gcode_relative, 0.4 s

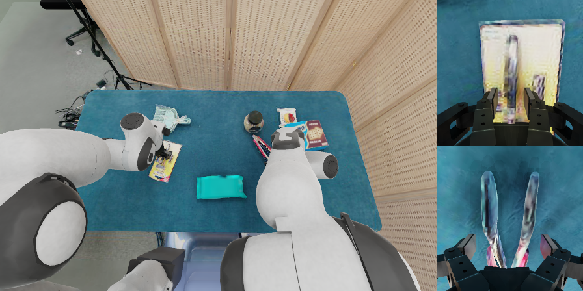R 534 -199 26, 32 28 -90, -65 76 0, 76. L 485 313 27, -1 0 -100, -16 -99 0, 32. Camera 240 16 860, 37 5 -93, 13 -99 0

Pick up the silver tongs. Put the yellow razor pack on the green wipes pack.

T1 G91 G1 X0.3 Y-0.5 Z0.1 A0.3 B0.0 C-0.4 S36.0
T2 G91 G1 X-0.4 Y0.0 Z0.1 A0.0 B0.1 C0.0 S0.0
